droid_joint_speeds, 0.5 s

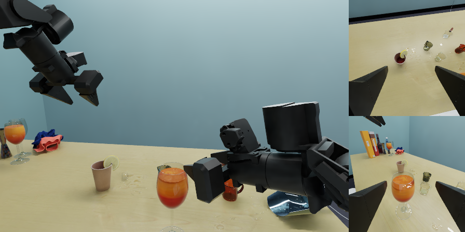R joints 48 39 31 -6 0 0, 203 -81 233, 65 72 -24, 74 -67 -1, 86. L joints -9 81 110 -79 2 3, 314 248 345, 62 -14 -77, -22 -98 0, 86. Camera -176 -57 413, 97 10 -20, 10 -100 0

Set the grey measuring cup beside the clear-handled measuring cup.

[-0.53, -0.01, 0.59, -0.58, 0.01, -0.01, 0.00, 0.00, 0.00, 0.00, 0.00, 0.00, 0.00, 0.00]
